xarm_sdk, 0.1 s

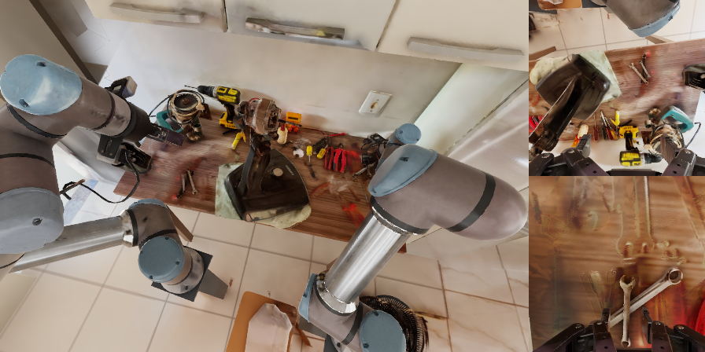R 669 -300 29, 24 4 -97, -18 98 0, 42. L 262 357 436, 48 -2 -88, 3 100 0, 88. Camera -42 -6 911, 49 15 -86, 31 -95 1
right.set_servo_cartesian([669.0, -299.8, 29.3, -179.9, 14.2, -169.5])
right.set_gripper_position(404)
left.set_servo_cartesian([261.8, 357.5, 436.4, -179.9, 28.9, 178.4])
left.set_gripper_position(850)

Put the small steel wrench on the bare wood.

right.set_servo_cartesian([667.6, -299.9, 22.1, -180.1, 14.1, -169.6])
right.set_gripper_position(409)
